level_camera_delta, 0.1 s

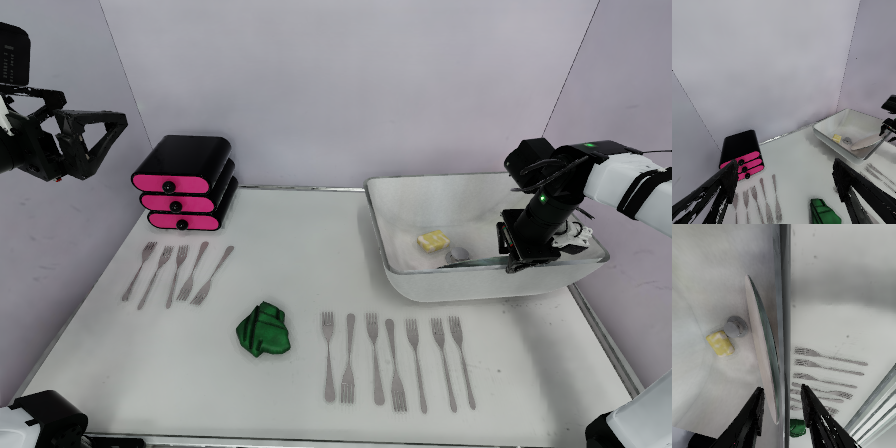R 334 494 467, -2 98 19, 7 20 -98, 34. L -285 182 398, 43 7 90, 90 6 -43, 91. Camera 677, 1 66 75, 100 -2 0

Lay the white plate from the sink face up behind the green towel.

R499500504501499499500 L500500500
